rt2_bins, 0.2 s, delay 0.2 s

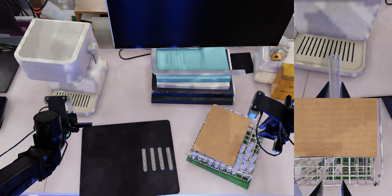R 355 -278 161, 16 41 -90, 91 -42 -3, 19. L 441 280 99, 85 2 -53, 3 -100 2, 10. Camera 3 -1 866, 54 4 -84, 2 -100 -4

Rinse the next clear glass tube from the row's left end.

0 128 129 128 128 129 128 202 138 134 130 128 111 126 240
